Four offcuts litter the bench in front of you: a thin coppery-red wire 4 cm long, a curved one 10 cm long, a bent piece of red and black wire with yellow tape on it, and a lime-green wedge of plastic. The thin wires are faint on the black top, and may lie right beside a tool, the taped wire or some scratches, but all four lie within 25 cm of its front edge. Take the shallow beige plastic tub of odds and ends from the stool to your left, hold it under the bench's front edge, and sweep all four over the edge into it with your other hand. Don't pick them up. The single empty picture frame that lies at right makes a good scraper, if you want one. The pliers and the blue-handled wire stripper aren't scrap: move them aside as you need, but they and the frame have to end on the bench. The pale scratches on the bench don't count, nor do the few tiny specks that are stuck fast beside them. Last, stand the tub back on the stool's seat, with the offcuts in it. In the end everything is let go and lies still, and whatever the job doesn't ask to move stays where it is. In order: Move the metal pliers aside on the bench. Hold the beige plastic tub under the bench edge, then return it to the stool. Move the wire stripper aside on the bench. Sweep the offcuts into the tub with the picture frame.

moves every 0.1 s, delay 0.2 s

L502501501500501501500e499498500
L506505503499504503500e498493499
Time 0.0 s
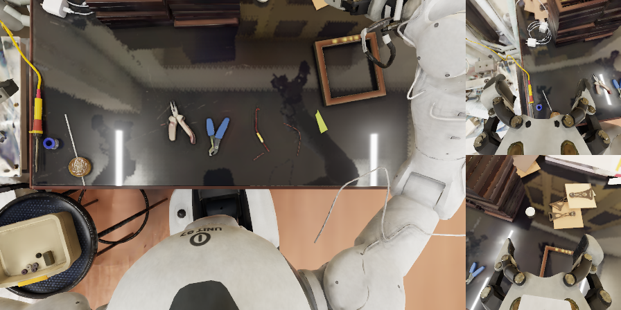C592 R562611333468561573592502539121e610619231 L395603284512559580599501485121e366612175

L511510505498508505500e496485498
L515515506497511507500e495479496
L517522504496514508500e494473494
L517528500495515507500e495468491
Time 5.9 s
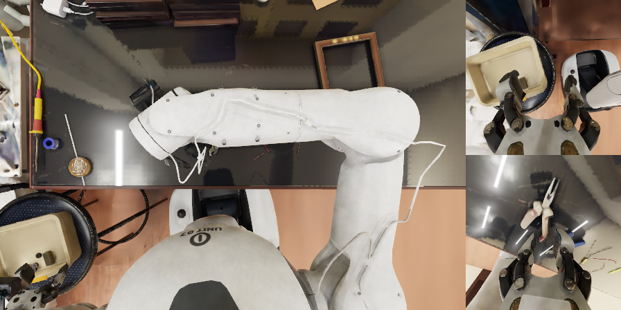C592 R476657265493600505576502565036e558591261 L378667170496578562600507499082e429560109

R500507499e497486499
R502505503
R501506501
R500506500
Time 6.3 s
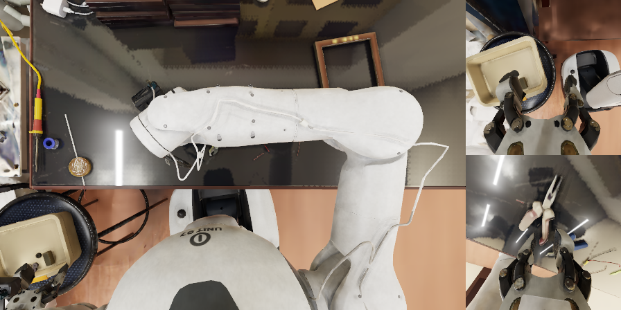C592 R476659265494600504576502565036e557588261 L378667170496578562600507499082e429560109

R500505499e496489499
R500504499e496485498
R501502503
R500503501
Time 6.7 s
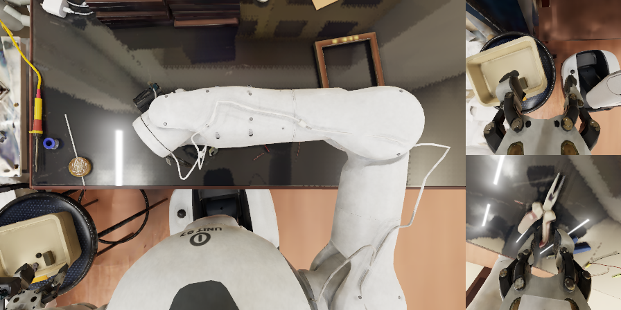C592 R476662264494600503576502565036e557587261 L378667170496578562600507499082e429560109

R500503500
R500503500e496491498
R500503500e496489498
R501502502
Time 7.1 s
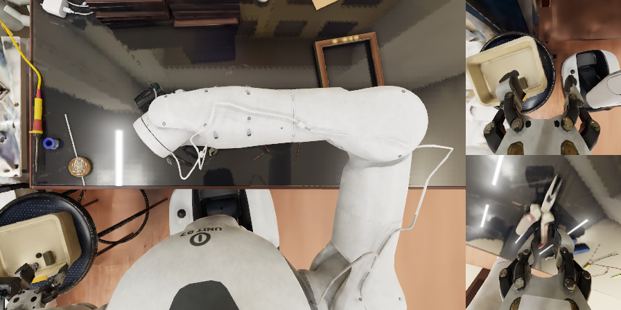C592 R476663264494600504576502565036e557585260 L378667170496578562600507499082e429560109

R500502500
R499503499
R499503499
R500500500
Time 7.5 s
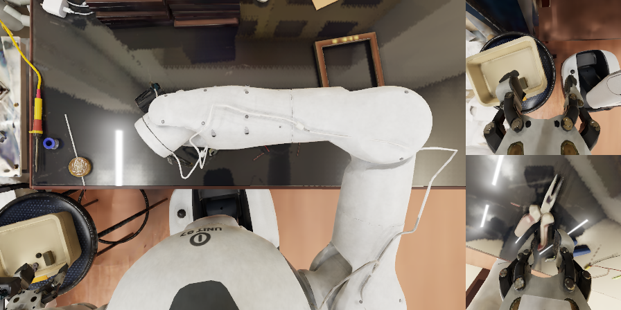C592 R477663265494600504576501565036e556583260 L378667170496578562600507499082e429560109

hold
hold
hold
R500499500
R500498500
R500498500
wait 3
R499499500500500500465
R500499500500500500465
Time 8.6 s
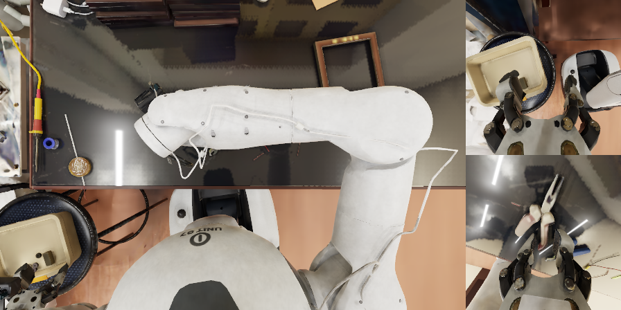C592 R477663265495600504576501565035e556583260 L378667170496578562600507499082e429560109

R500499500500500500478
R500500500500500500481
R500500500500500500481
R500500500500500500481
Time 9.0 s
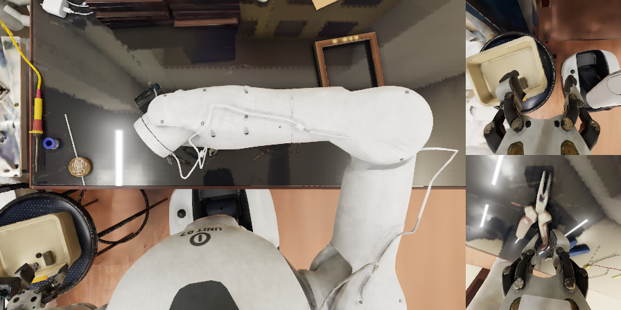C592 R477663265495600504576501565019e556582260 L378667170496578562600507499082e429560109

R500493500 L499505503499498502495
R500487500 L498510506499495503495
R499475502 L497519515500489506486
R501466502 L494527519499485509489
R508468513e509470491 L497529523500483509483
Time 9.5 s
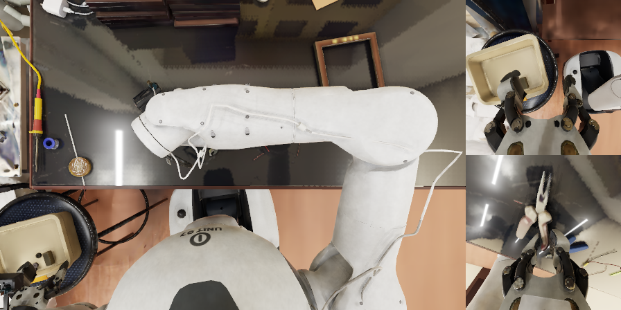C592 R477659264495600504576501565019e556580259 L376670172488579560599512505076e429562108

R516476521e515472490 L496530523500483509488
R529488535 L499525519502491504493
R536497540 L501521516
R540502543 L496520509
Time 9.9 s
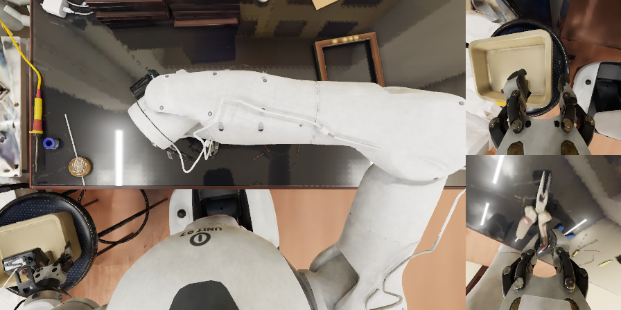C592 R481649269494600504575502566019e560571257 L373682178464577553593525527057e430576103

R540503542 L497520508
R539502542e520497495 L497518507
R539502542e516497495 L497516506
R538504542 L498511504
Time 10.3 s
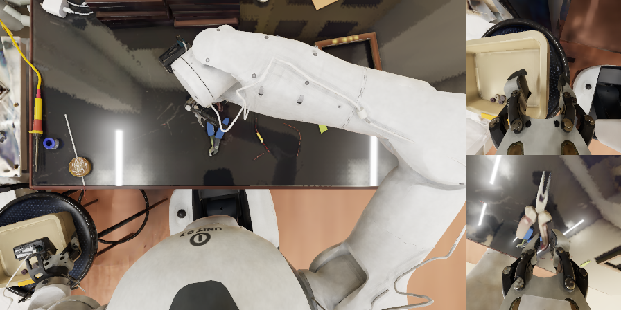C592 R496649285494600504575502567019e571571255 L372690182464576554593525528057e425585102

R538507540 L499507503
R524517524 L500503502
R511527510
R503528501 L500500501500500501460
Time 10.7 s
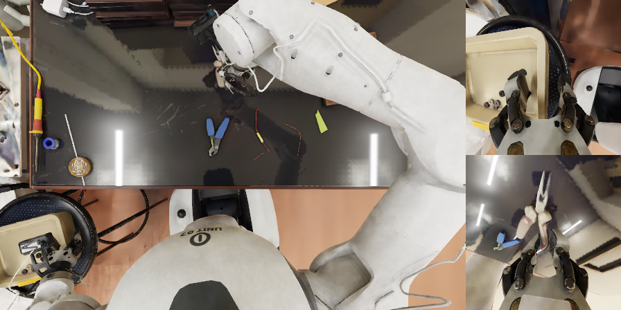C592 R510651301494600505575501566019e576572254 L371694183464576554593525528057e423590102

R503524500 L500500501500500501460
R502516500 L500500502500500500460
R501511500e496499501 L500500501500500500476
R501505501e496497500 L500500501500500500481
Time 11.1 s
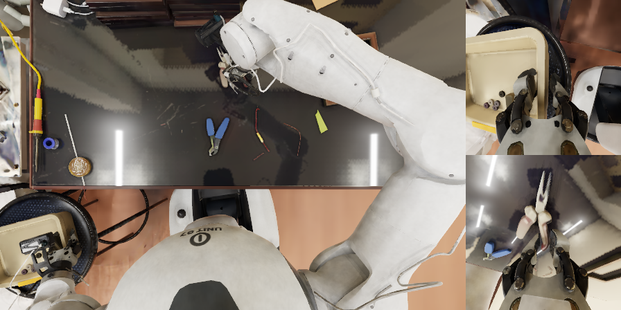C592 R512660302494600504576501565019e576576255 L371695183463576554593525528022e423590102

L500500501500500500481
R500499501501500500515 L500500500500500500482
R500500501500500500515
R501501500500500500513
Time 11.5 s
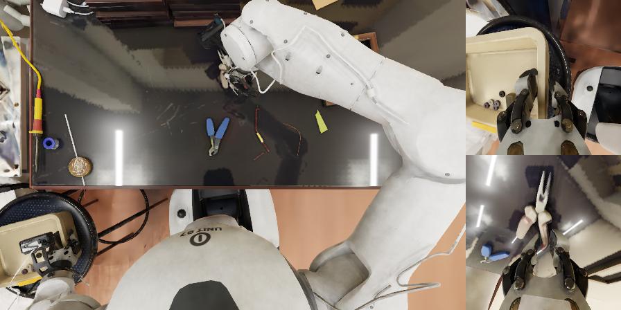C592 R512662302494600504576501565020e575576255 L371695183463576553593525528020e423590102

hold
hold
hold
hold
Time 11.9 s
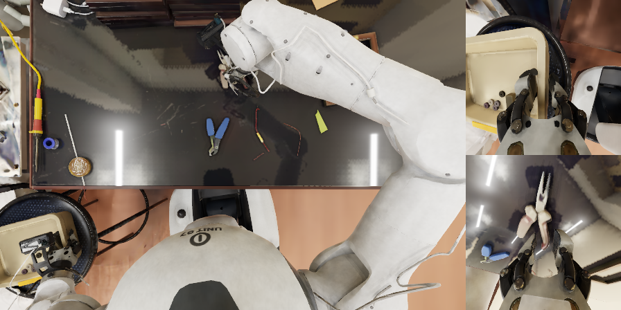C592 R512662302494600504576501566033e575575255 L371695183463576553593525528020e423590102

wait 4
R500491500
R500482500
R497468497501502500500
R496460494501503500500
R494472488502513501500
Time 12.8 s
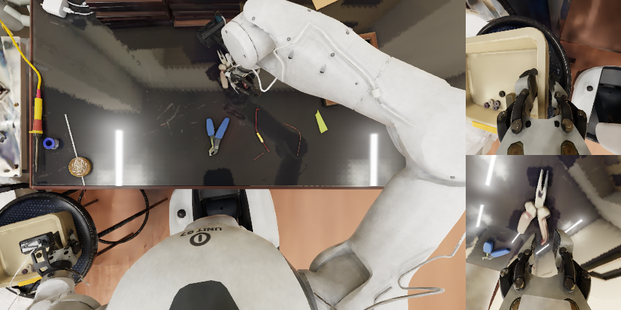C592 R513658302495600504576501565033e576574255 L371695183463576553593525528020e423590102

R493488483504524501500
R493500475503525500500
R491502473503525501500
R491504473503525501500
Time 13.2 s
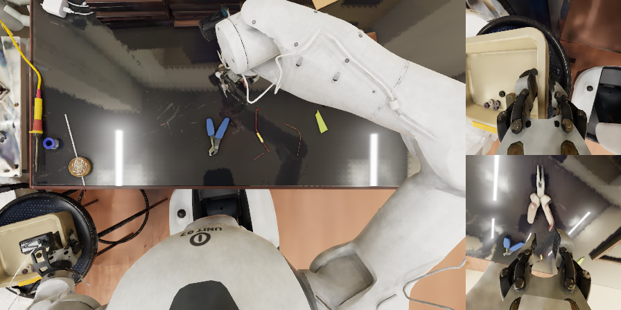C592 R511650296497600509590499543033e577568252 L371695183463576553593525528020e423590102

R491505472502525501500e475454483
R496503474504526498500e463442476
R498502474505531497500e457444472
R499504471506535497500e456452472
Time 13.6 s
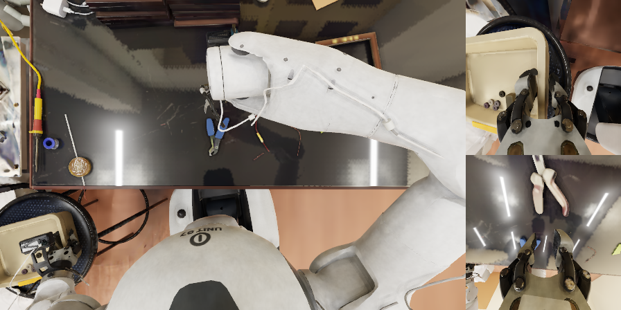C592 R506652286497599512599502511033e574562249 L371695183463576553593525528020e423590102

R500505469506538496500e449453467
R502505470506537496500e445456464
R504504473506536495500e444461461
R507503481505528495500e454470466
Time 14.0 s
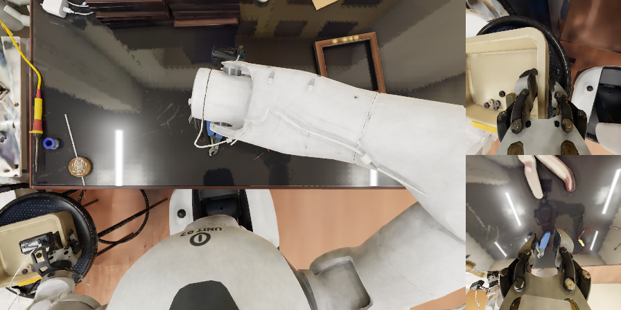C592 R502653277500599514598503481033e563549242 L371695183463576553593525528020e423590102

R507501490505518496500e466480473
R504499499503505498500
hold
hold
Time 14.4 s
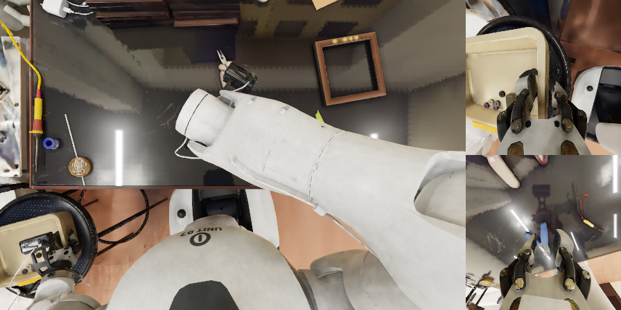C592 R503655271509598517588500452033e549539233 L371695183463576553593525528020e423590102

hold
R499503500
R499506500
R500508499
R501507499e491499497
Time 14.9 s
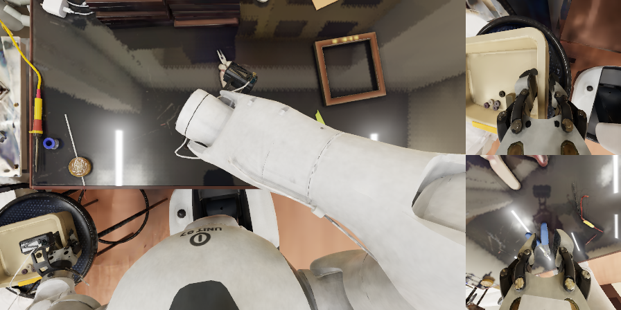C592 R503655271509598518588501452033e548539232 L371695183463576553593525528020e423590102

R501507499e489499496
R501507500
R500507500
R500508499
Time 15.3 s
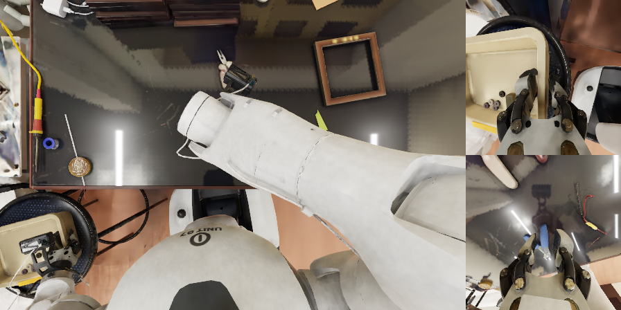C592 R503658271509598518588501452033e545539232 L371695183463576553593525528020e423590102

R500508500
R500507500
R500506500e493501499
R500507500e493501499
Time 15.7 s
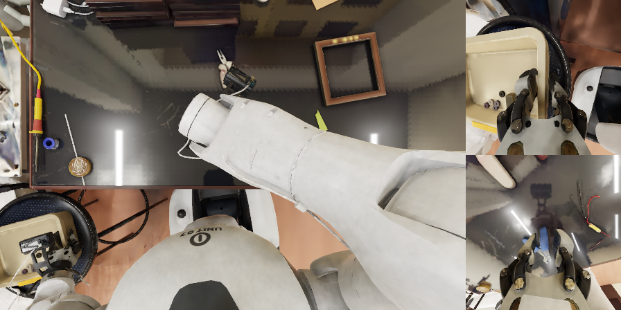C592 R503661271509598518588501452033e544540233 L371695183463576553593525528020e423590102

R500506501
R500503500
hold
hold
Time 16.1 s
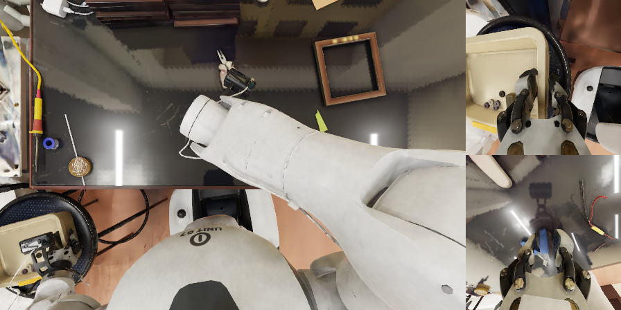C592 R503663271509598518588501452033e542541233 L371695183463576553593525528020e423590102

hold
R499500501501499500467
R500500500501499500467
R500500499500500500479
R500500499500500500485
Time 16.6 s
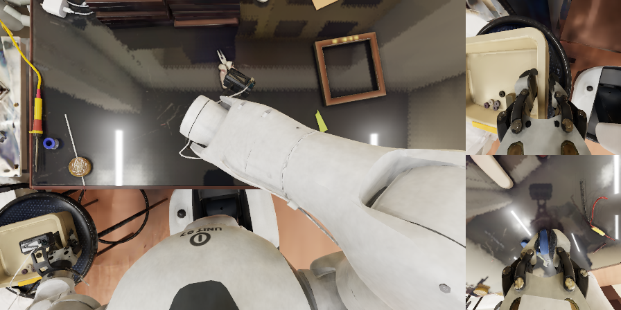C592 R503663271509598519588501452019e542541233 L371695183463576553593525528020e423590102

R500500499500500500485
R500500500500500500485
R500493500 L500496500
R500486500 L500491501
R499473502 L499483501
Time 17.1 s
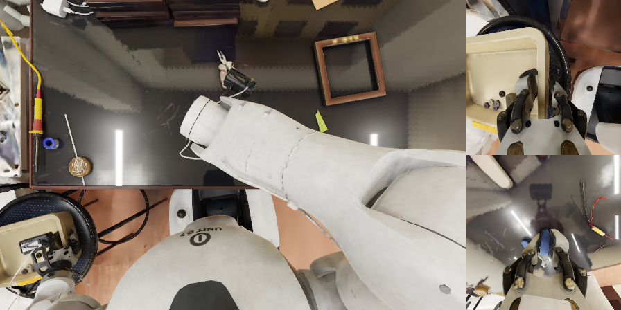C592 R503663271509598518588501452016e542540233 L371695183464576553593525528020e423590102

R500464503 L498476500
R507468517501495501490 L506479498500505501490
R514477529501489501490 L514484497500511501490
R522490539500486502490e531506512 L522491494500516501490
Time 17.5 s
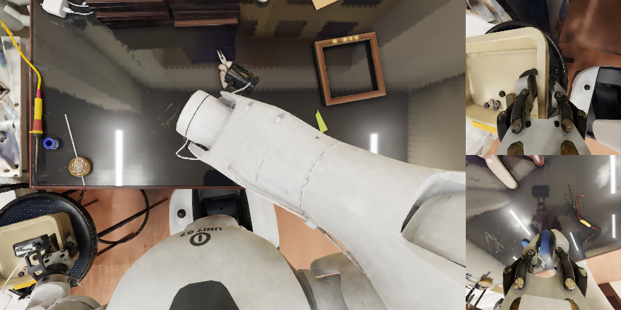C592 R504652271510598518589500454016e547537229 L373689183465577554593524526020e425585103

R528499545500484502490e527510513 L527496492500519501490
R534501549500484500490 L531500490499520501490
R532502549500483501490 L531500490499520501490
R532503550500483501490 L532500491500520500490
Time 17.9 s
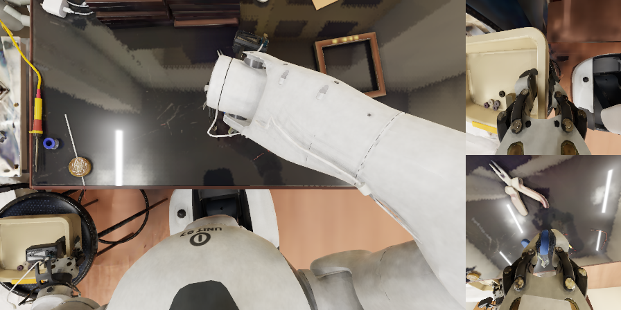C592 R514648287505598521597500477016e559540233 L383685181479576562597525503020e426576104

R533503549500484500490e510514513 L532500491499520500490
R534503549500484500490 L532500491499520499490e484484508
R534504548500483500490 L532499492500520499490e483486508
R524515533500490500490 L532500492500520500490
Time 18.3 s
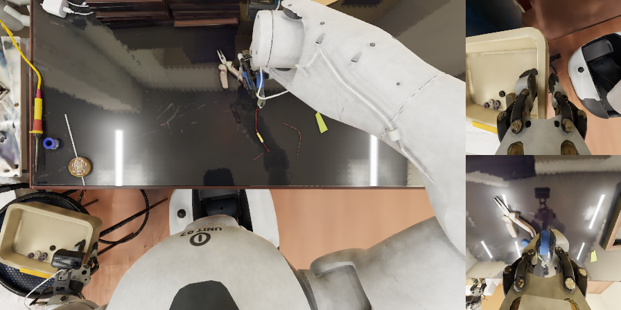C592 R526649307498598521600501505016e565546239 L397686178498576565593525473020e423570106

R514525517 L532499492500520500490
R505528505 L532499493500521500490
R503525502e507516510 L532499493501520500490
R501517501e507512507 L533498494501520499490
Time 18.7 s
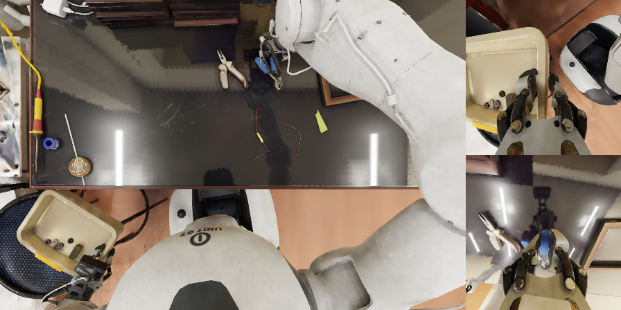C592 R534656318495598520598501518016e567552245 L410686174517577562581525446020e417565109

R500510501 L534498494500520499490
R500503502 L534498495501521499490
R501500502 L534498495501521499490e477497511
R501499502501499500519 L529504496501519499490e475504510
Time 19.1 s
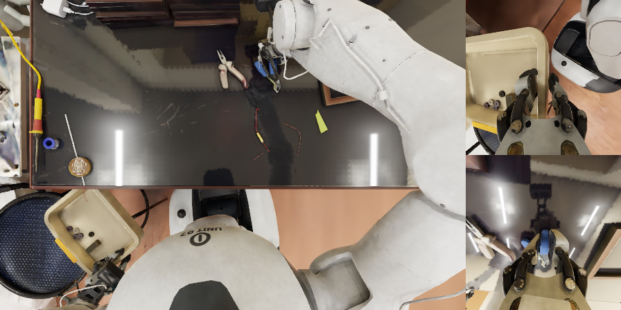C592 R534662318496598520598501518016e568556248 L424686170535577553561524424020e411564112

R501500502501500500519 L525509497501517499490
R500500501500500500516 L517518500501511499490
L511525501501506499490
L507529504501505500490
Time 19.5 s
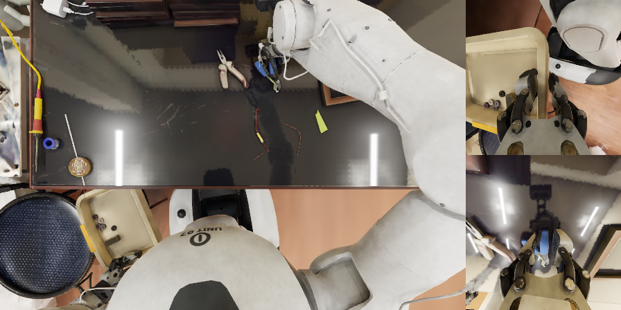C592 R534662318496598520598501518032e568556248 L434689167548577542540524411020e402567115

L507528508501505500490
L511521518502507499490
L514514526502508499490e478531511
L518505536502509499490e477529514
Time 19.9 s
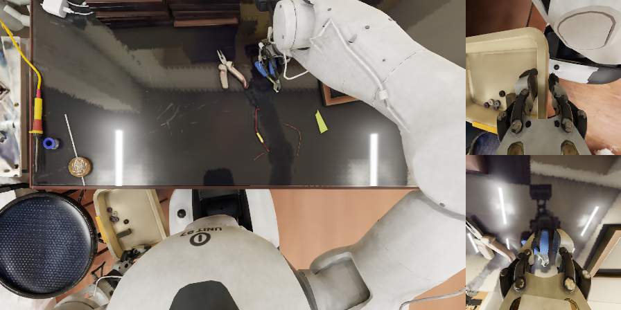C592 R534662318496598520598501518034e568556248 L438701168551577538532523408020e396580115

L522499540502510499490
L525496544503509499490
L525496543503509499490
L527495541503509499490
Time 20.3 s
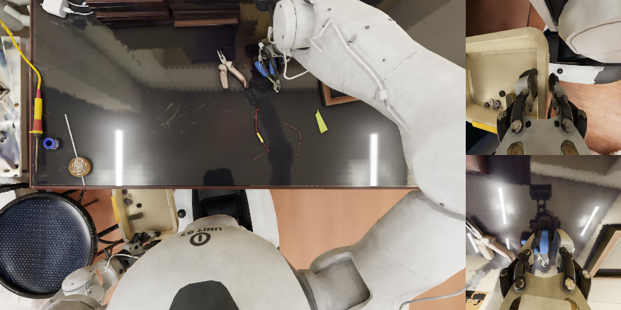C592 R534662318496598520598501518034e568556248 L444704180555578530520523405020e388592119

L528495541503509499490
L525495536502507498490
L521495532503506498490
L514496523502504499490e497523514
